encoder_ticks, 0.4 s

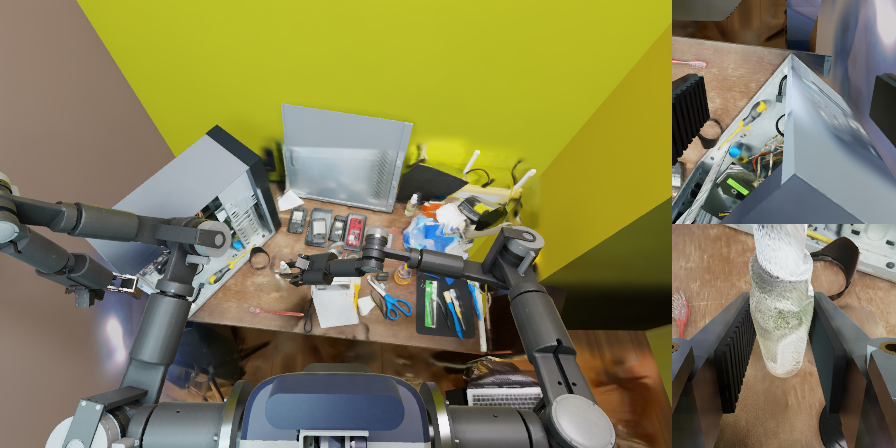R joints -24 86 8 -86 60 46 7, 421 159 130, 20 72 -67, 97 -26 1, 26. L joints -11 102 -116 -101 134 149 -60, 262 477 406, -1 -2 -100, -2 100 -2, 75. Camera 38 -2 1213, 45 1 -89, 1 -100 0
1775,3029,2137,1067,2735,2573,2125,26,1923,3213,729,899,3576,3743,1370,75

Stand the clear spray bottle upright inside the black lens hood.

1756,3174,2180,1247,2615,2592,2207,0,1923,3213,729,899,3576,3743,1370,75
